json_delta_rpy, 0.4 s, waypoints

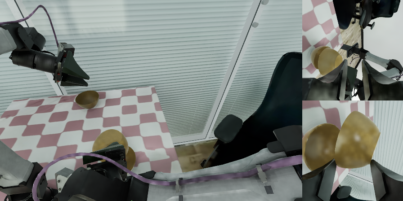R 126 97 136, 69 57 -44, 49 7 87, 62. L 300 242 279, 36 -81 -45, 6 -46 88, 26. Camera -81 -54 563, 74 13 -66, 17 -99 0

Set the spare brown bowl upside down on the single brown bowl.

{"right": {"position": {"x": -6.9, "y": -19.9, "z": -1.4}, "rotation": {"roll": -9.3, "pitch": -7.2, "yaw": 2.7}, "grip": 0.25}, "left": {"position": {"x": 0.3, "y": 0.5, "z": 0.6}, "rotation": {"roll": -0.1, "pitch": -0.2, "yaw": 0.3}, "grip": 0.30}}
